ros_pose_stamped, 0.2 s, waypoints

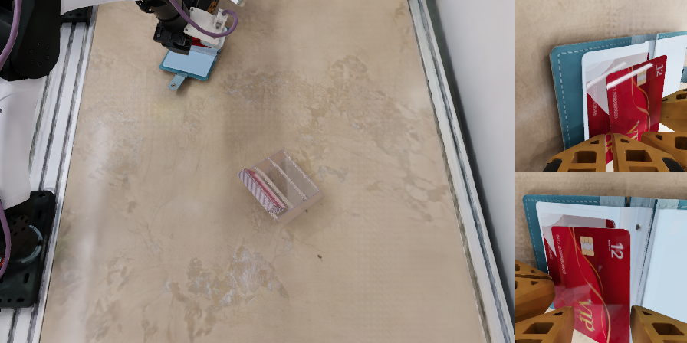R 257 141 30, 13 34 -93, -27 -89 -36, 34. L 279 190 23, -19 -66 -73, -22 -69 69, 0. Camera 382 -537 753, 2 44 -90, 100 -3 1
right_pose: {position: {x: 0.2574, y: 0.1408, z: 0.0296}, orientation: {x: -0.972, y: 0.148, z: -0.039, w: 0.179}}
right_gripper: {position: 0.0340}
left_pose: {position: {x: 0.2788, y: 0.1899, z: 0.0233}, orientation: {x: 0.919, y: -0.137, z: -0.051, w: 0.367}}
left_gripper: {position: 0.0000}

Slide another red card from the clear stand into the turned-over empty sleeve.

right_pose: {position: {x: 0.2673, y: 0.1460, z: 0.0350}, orientation: {x: -0.967, y: 0.154, z: -0.051, w: 0.198}}
right_gripper: {position: 0.0337}
left_pose: {position: {x: 0.2771, y: 0.1917, z: 0.0203}, orientation: {x: 0.924, y: -0.140, z: -0.056, w: 0.351}}
